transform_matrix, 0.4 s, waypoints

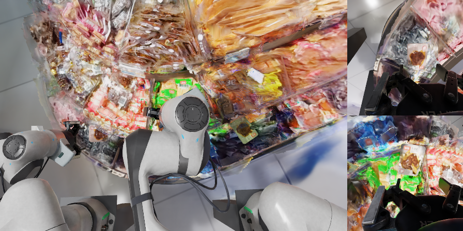R 315 25 1040, 27 17 -95, 16 96 22, 88. L 302 366 814, 25 -23 -94, 97 0 26, 78. Camera 78 9 1852, 28 -1 -96, -4 -100 0
right matrix: -0.949 0.162 0.270 0.315 0.213 0.962 0.173 0.025 -0.232 0.221 -0.947 1.040; gripper: 0.088
left matrix: 0.058 0.965 0.254 0.302 0.974 0.001 -0.227 0.366 -0.219 0.261 -0.940 0.814; gripper: 0.078

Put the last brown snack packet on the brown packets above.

right matrix: -0.941 0.183 0.284 0.307 0.237 0.956 0.171 0.021 -0.240 0.228 -0.944 1.002
left matrix: 0.059 0.965 0.254 0.302 0.974 0.000 -0.226 0.366 -0.218 0.261 -0.940 0.814
